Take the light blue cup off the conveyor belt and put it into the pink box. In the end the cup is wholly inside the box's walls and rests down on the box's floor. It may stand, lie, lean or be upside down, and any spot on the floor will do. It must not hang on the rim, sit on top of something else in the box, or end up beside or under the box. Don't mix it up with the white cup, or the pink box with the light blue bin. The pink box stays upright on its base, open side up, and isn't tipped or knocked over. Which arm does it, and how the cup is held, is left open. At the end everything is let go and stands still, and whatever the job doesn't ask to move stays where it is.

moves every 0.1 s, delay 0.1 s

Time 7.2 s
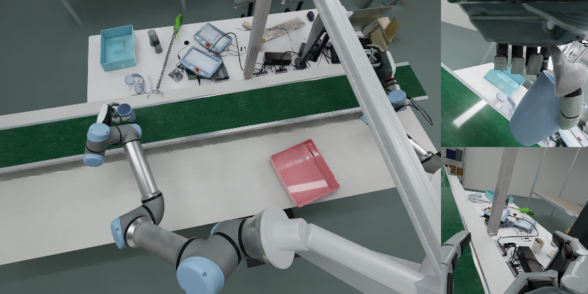C573 R719736465406504534532474591099 L368750378555572543439500579075

hold
L512501507500503500490
L545500524499509501490
L597501548497520503490
L593500546497519503490
L646503561496528504490
L618504546497523503490
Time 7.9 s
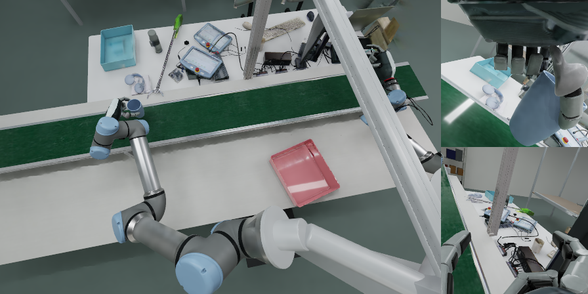C573 R719736465406504534532474591099 L388750388559574533450500587075

L677508553496533504490
L642508538497527503490
L610507526497520503490
L664511523497530503490
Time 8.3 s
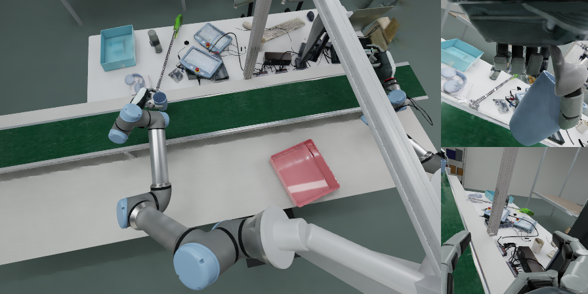C573 R719736465406504534532474591099 L423751399563576517472502596075

L632510515497524502490
L608508510498520501490
L670512500497531501490
L637511496498525501490
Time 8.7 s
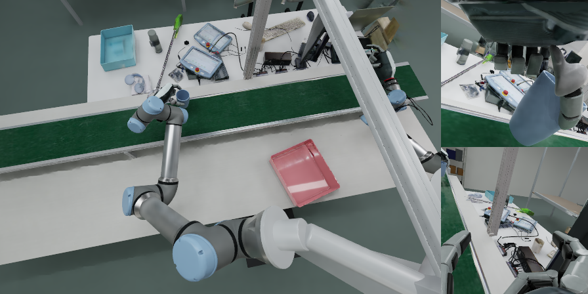C573 R719736465406504534532474591099 L453753403563577503491503600075

L612509495498521501490
L671512475498532500490
L637510476498526500490
L612507479499521500490
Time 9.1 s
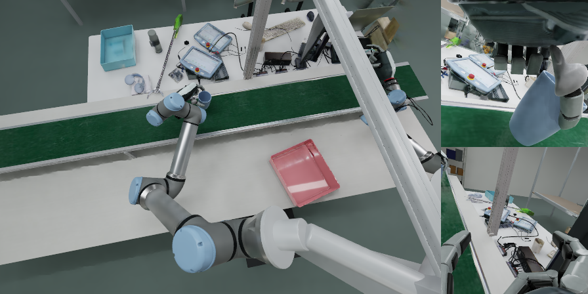C573 R719736465406504534532474591099 L489756401562578487514505599075

L663508452498532499490
L630507458499525499490
L605505464499521499490
L646504433499530497490
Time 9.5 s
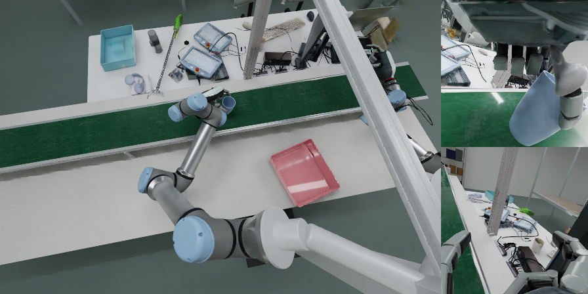C573 R719736465406504534532474591099 L521757392558577474535506594075

L615503444499524497490
L592502453499520498490
L623498423499528496490
L596498437499522497490
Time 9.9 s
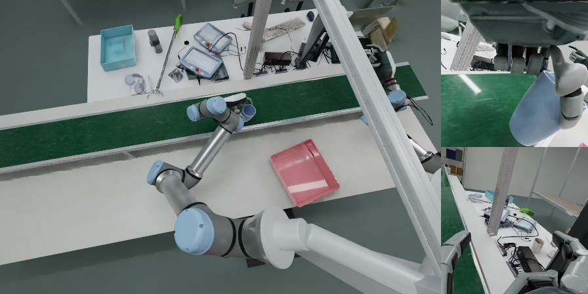C573 R719736465406504534532474591099 L547758380553576462552506585075

L627494404499531495490
L598494422499524496490
L606490404499528494490
L577492426500521495490
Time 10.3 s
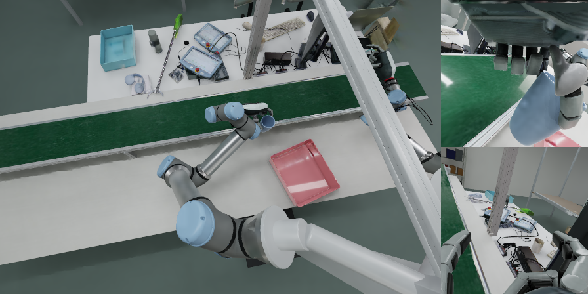C573 R719736465406504534532474591099 L575756360546574451570504571075

L575489421500522495490
L559490434500518496490
L542493451500513497490
L527495468500508498490
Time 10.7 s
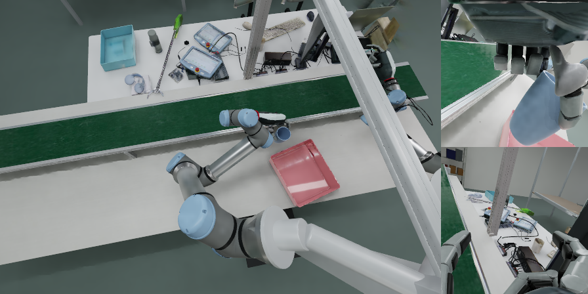C573 R719736465406504534532474591099 L591754343540572443581501558075

L515498482500504499490
L507499490
L504500495
L502500497
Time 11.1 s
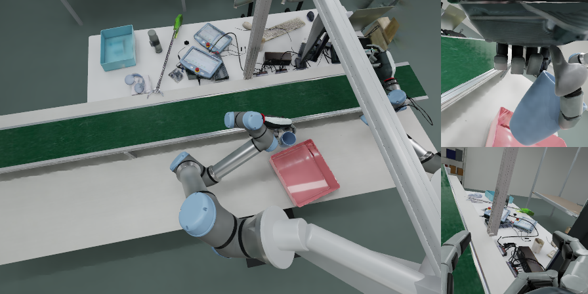C573 R719736465406504534532474591099 L595753339538572442583500555075

L501500498
hold
hold
hold
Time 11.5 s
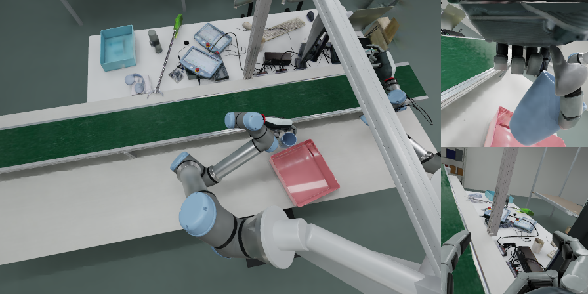C573 R719736465406504534532474591099 L595753338538572442583500555075

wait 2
L506508499500501500490
L523529494500503499490
L547560483499505499490
L573593467499507498490
L564582469499506499490
L578602452500507499490
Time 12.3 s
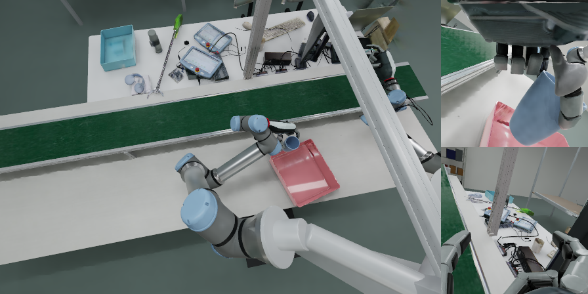C573 R719736465406504534532474591099 L607768334537571440586499551075

L558578461500506500490
L569594443500507500490
L573603428500508501490
L559584439500506501490
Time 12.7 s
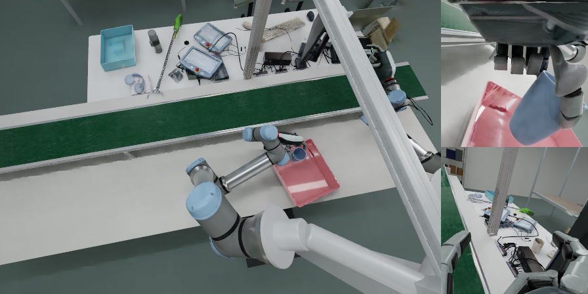C573 R719736465406504534532474591099 L623789322533571438588499547075

L556582434500506501490
L544565444500505501490
L530546459500504501490
L519529473
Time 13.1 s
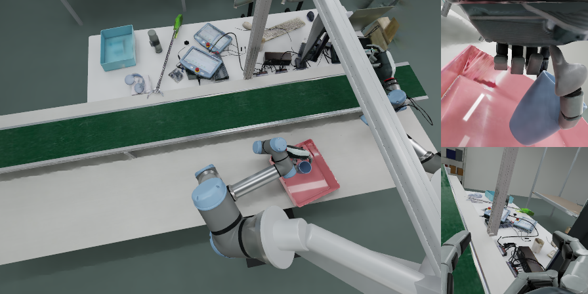C573 R719736465406504534532474591099 L636808307530571437591500542075

L510516485
L505507493
L503503497
L502502499
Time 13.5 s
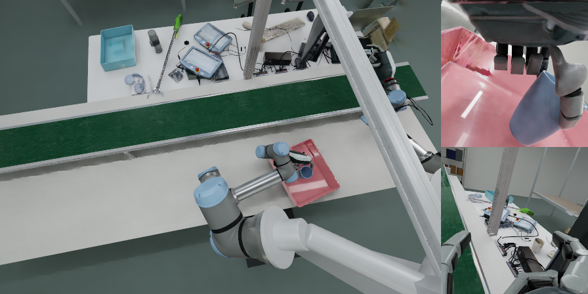C573 R719736465406504534532474591099 L638812304529571436591500541075

hold
hold
hold
hold
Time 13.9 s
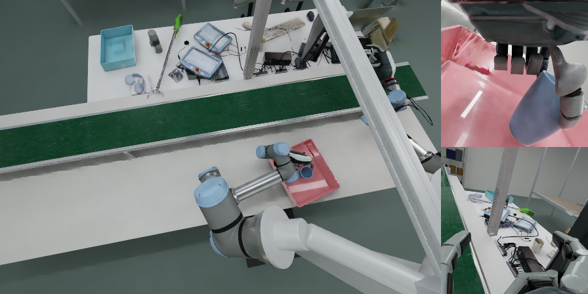C573 R719736465406504534532474591099 L639812304528571436591500541075

hold
L499505500
L499511500
L499511500
L498512500
L498511500
L498508500501499500532
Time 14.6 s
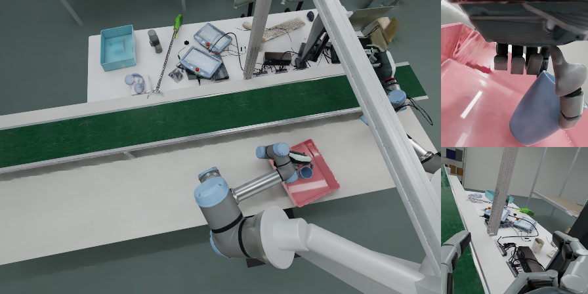C573 R719736465406504534532474591099 L639814304529571436591500541075

L498506501501499500532
L498503501501500500531
L497501501500500500508
L497492502500500500506
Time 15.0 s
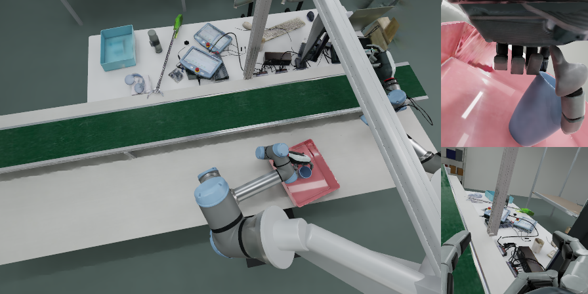C573 R719736465406504534532474591099 L639815304529572437591500541087

L496483503500500500505
L497463503500500500505
L498444502500500500505
L499433501500500500505
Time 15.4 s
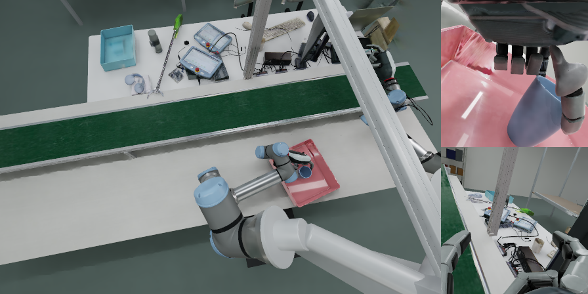C573 R719736465406504534532474591099 L638810305529572437591500541087

L499427501500500500505
L499438500500500500505
L498451500500500500505
L498468500500500500505
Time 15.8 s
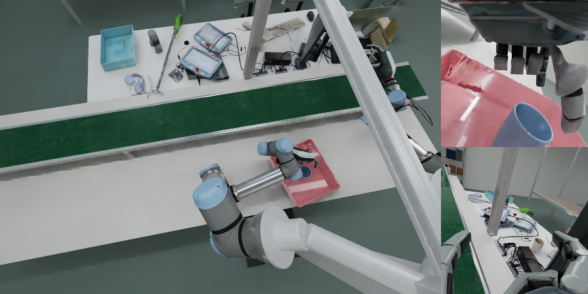C573 R719736465406504534532474591099 L638794305529572437591500541087

L499481500500500500505
L499489500500500500505
L499494500500500500505
L499496500500500500505
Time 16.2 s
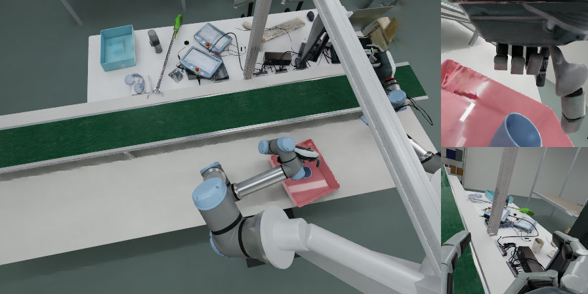C573 R719736465406504534532474591099 L638790305529572437591500541087

L499498500500500500505
L499499500500500500505
L499499500500500500505
L500500500500500500505
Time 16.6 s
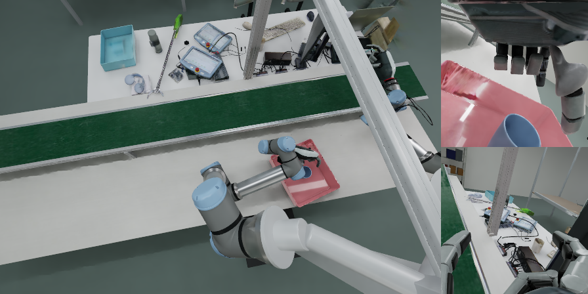C573 R719736465406504534532474591099 L638789305529572437591499541088

L500500500500500500505
L500501500500500500505
L500501500500500500505
L500501500500500500505
L500501500500500500505
L500501500500500500505
L500501500500500500505
L500501500500500500505
L500501500500500501505
L500501500500500501505
L500501500500500501505
L500499500500500500505
L501499500500500500505
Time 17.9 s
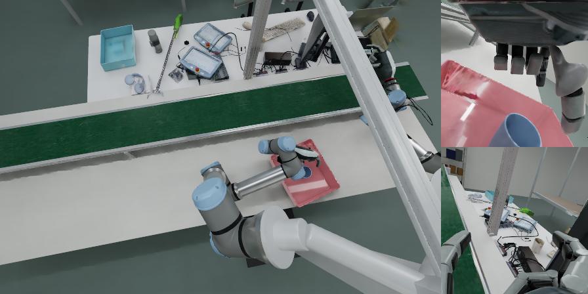C573 R719736465406504534532474591099 L638790305528572437591500541088

done
